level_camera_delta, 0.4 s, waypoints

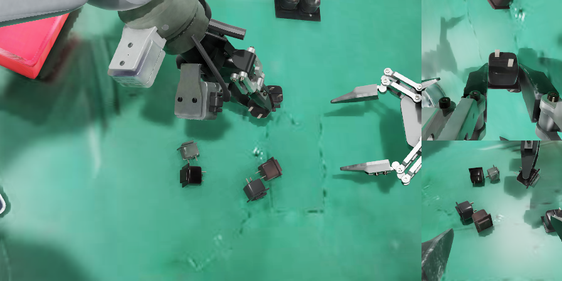R 327 600 199, -83 56 -6, -7 0 100, 88. L 225 624 239, 70 70 -18, -65 72 26, 27. Camera 697, 24 93 28, 97 -25 0

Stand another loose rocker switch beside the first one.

R500501501 L494504512457449499473
